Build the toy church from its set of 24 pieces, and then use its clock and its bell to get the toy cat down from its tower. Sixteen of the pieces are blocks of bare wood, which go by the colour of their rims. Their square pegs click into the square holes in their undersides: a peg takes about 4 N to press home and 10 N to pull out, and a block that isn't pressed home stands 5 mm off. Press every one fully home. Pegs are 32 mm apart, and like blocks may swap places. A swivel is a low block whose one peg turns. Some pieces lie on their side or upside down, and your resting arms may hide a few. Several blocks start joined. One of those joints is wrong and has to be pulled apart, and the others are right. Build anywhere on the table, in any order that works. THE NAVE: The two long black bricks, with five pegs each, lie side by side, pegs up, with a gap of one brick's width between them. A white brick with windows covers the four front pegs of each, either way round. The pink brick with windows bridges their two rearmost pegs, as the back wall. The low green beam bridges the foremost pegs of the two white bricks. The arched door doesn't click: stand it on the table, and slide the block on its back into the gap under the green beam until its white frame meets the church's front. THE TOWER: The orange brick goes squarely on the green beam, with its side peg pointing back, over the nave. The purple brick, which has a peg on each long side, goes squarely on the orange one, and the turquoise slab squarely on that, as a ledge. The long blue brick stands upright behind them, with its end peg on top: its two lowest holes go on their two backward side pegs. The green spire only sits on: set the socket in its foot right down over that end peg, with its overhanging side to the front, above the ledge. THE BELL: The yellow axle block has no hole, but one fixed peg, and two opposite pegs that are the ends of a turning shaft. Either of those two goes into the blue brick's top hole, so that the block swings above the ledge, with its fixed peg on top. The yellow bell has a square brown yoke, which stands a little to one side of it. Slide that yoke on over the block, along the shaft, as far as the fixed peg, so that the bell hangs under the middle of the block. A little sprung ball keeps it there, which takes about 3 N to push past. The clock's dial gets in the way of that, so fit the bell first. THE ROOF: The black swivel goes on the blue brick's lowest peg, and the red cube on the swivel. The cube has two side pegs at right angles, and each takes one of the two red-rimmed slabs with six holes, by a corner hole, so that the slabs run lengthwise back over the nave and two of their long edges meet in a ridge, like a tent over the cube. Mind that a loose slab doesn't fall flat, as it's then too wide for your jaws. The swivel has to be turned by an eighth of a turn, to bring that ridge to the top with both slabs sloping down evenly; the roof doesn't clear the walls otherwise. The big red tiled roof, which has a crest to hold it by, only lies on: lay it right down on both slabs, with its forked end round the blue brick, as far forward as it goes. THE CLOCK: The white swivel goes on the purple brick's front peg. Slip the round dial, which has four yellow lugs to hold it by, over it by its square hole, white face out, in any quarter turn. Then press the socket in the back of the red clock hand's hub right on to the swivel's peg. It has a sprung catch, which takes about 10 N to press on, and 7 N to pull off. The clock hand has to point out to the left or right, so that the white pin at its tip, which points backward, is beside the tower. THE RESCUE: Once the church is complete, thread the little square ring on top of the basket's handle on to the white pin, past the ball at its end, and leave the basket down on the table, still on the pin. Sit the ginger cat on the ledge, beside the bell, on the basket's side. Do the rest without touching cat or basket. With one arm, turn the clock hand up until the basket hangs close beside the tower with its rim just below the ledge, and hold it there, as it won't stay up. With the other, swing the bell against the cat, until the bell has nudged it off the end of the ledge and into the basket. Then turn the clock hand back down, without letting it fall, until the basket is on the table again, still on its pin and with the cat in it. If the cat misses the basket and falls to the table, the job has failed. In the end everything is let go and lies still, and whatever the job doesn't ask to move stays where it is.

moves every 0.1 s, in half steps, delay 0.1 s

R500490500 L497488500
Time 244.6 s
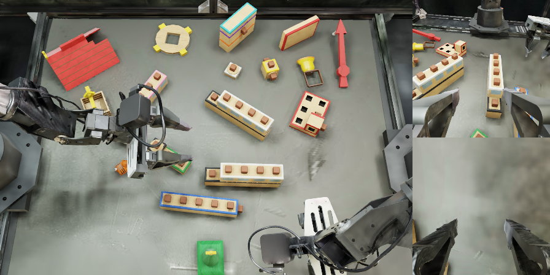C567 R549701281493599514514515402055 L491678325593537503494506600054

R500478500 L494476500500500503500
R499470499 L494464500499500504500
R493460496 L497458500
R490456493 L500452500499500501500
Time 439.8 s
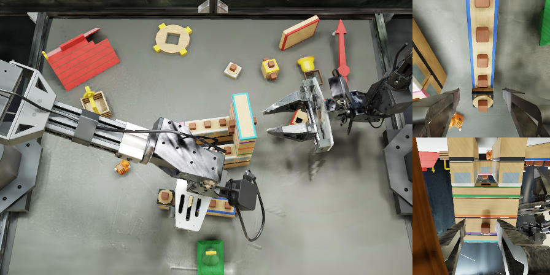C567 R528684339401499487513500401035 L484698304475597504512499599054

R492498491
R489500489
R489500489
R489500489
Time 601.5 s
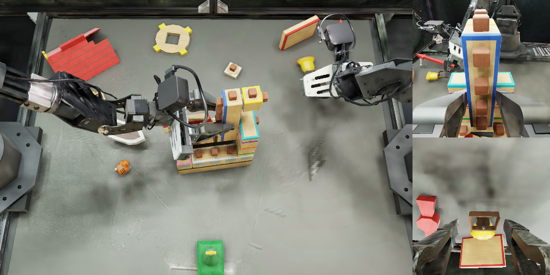C567 R562703375487582555403500476053 L511670335596525514486499599031

R493504510
R491502508
R490502510
R491502508
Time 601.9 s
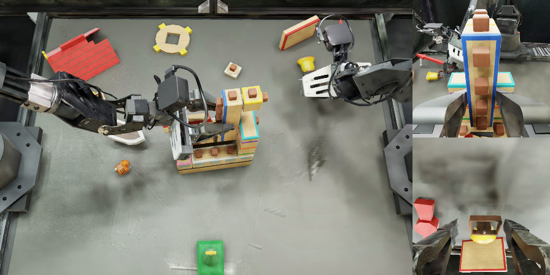C567 R562705376487583555403501476053 L511670335596525514486499599031

R490502510
R491502511
R489502511
R489500508
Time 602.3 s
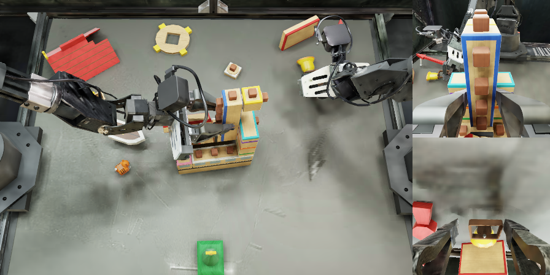C567 R562707377487583555403501476053 L511670335596525514486499599031

R490496507
R491494506
R491494506
R491494506
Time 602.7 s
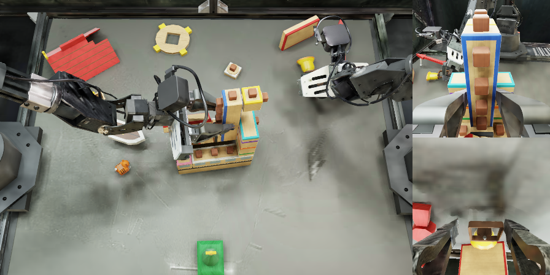C567 R562707377487583555403501476053 L511670335596525514486499599031

R489492506
R493494504
R496496501
hold
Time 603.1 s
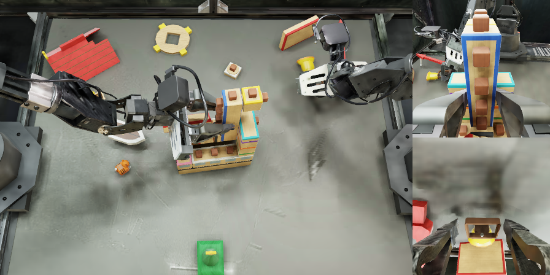C567 R561707378486582555403500476053 L511670335596525514486499599031

hold
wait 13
R500500500500500500460
R500500500501500499460
R500500500501500499460
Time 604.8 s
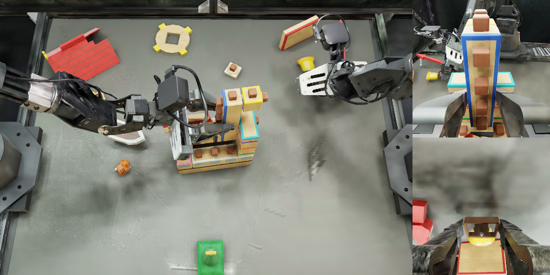C567 R561706378486582555403500476039 L511670335596525514486499599031

R500500500500500500462
R497500500500498500462
R499502499500498500462
hold
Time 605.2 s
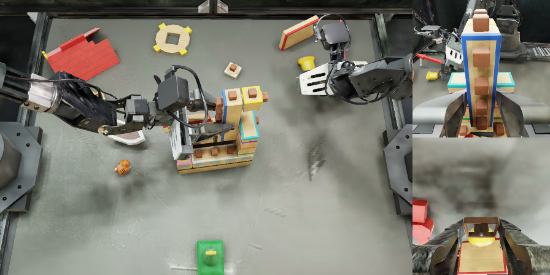C567 R561706378486582556403500476038 L511670335596525514486499599031

hold
hold
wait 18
R494490503501500501490
R490478507
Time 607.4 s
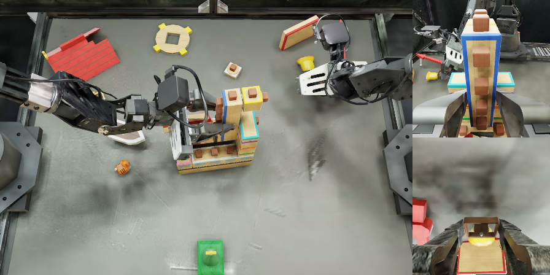C567 R561706378486582556403500476038 L511670335596525514486499599031

R487472507503500506490
R483462508504502507490
R484458507503500506490
R486454508
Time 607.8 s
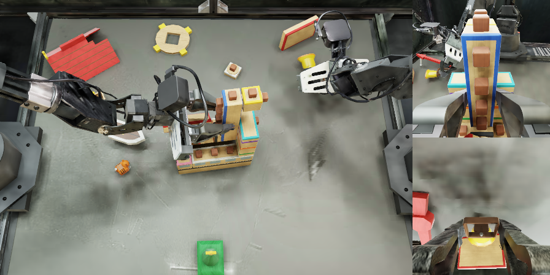C567 R561703378486582556403500476038 L511670335596525514486499599031

R486458508503500506490
R489460508503502506490
R489458506503502506490
R489454506
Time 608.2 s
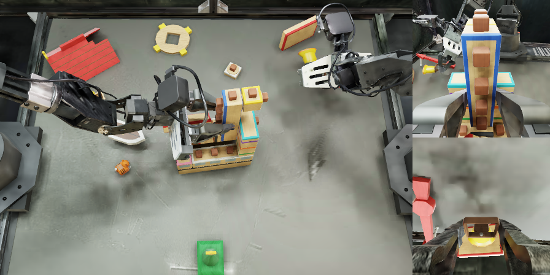C567 R560698378486581556403499476038 L511670335596525514486499599031

R489454506
R489458506
R494466497493510510490
R499472487487518515490
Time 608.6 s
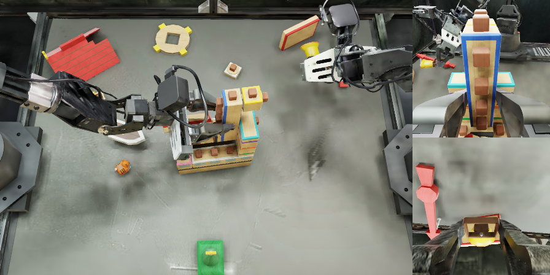C567 R560693378486582556403499477039 L511670335596525514486499599031

R503480480480528520490
R504488479479532521490
R500490489484522515490
R499492487484522515490
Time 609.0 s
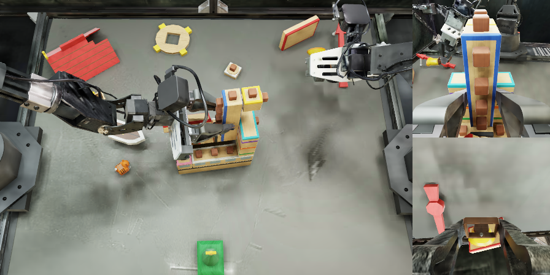C567 R562691373486587548401489492039 L511670335596525514486499599031

R499492482481526518490
R499492487487520515490
R499492484484522515490
R497494477480524517490
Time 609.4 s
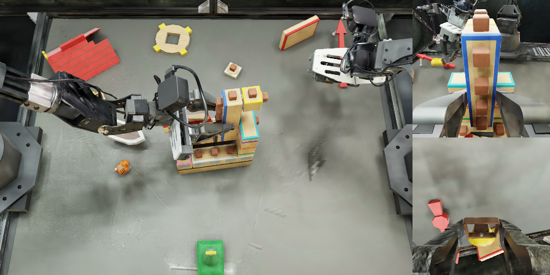C567 R562691370485590541402481506039 L511670335596525514486499599031

R499494482484520515490
R497494480484520515490
R496492476480524517490
R496494482483520514490
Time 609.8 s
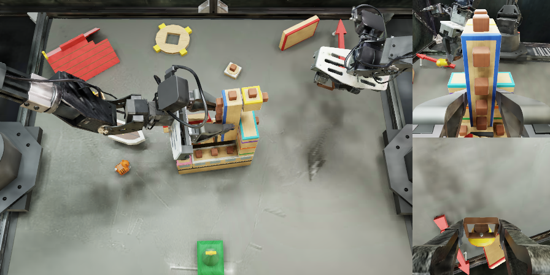C567 R562690365482592533406474521039 L511670335596525514486499599031

R496494482481520515490
R493492476480522517490
R493492482483520514490
R489490480483518517490
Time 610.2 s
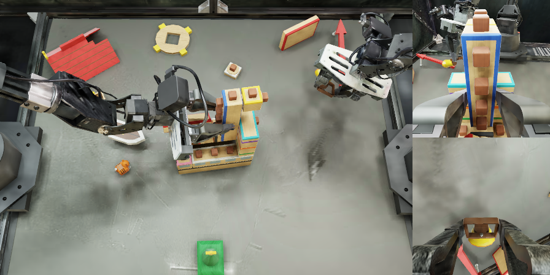C567 R561690361477594525412469535039 L511670335596525514486499599031

R490488479480522517490
R490488481483520517490
R489488480481518515490
R485484479480520517490
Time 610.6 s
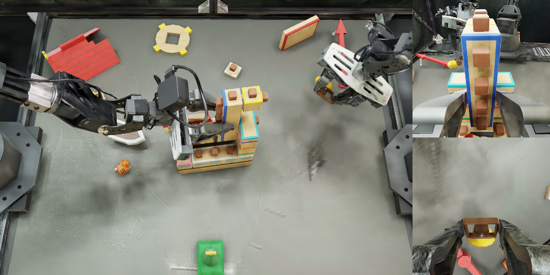C567 R560688356471594517419467548039 L511670335596525514486499599031

R487486481481520515490
R485484481483518517490
R485482481480520517490
R482480484480518517490
